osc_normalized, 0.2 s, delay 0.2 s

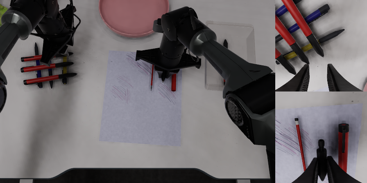R 392 -77 28, -6 8 -100, -10 -99 -7, 12. L 444 184 71, 7 -7 -100, 93 -34 9, 24. Camera -2 -4 864, 37 0 -93, 1 -100 0

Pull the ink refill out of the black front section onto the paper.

[-0.001, -0.004, -0.018, 0.002, -0.004, -0.001, 1.00, 0.001, 0.121, -0.010, -0.008, 0.038, 0.172, 0.49]
